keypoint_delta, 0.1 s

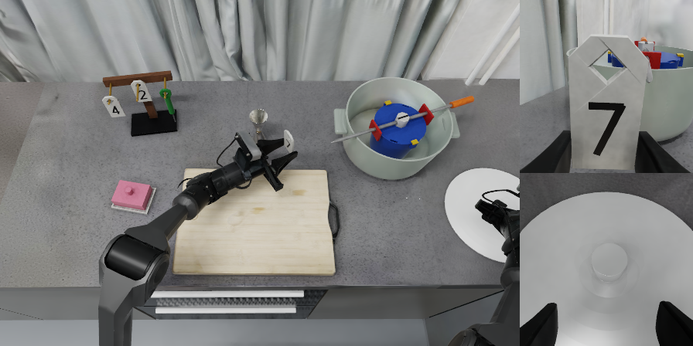R 546 764 310, 44 71 55, 78 0 -62, 62. L 60 744 479, 87 0 49, 49 2 -87, 36. Camera 870, -1 87 48, 100 1 0

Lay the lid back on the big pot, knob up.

R500500500504500497497500503 L550517510504514472522516469
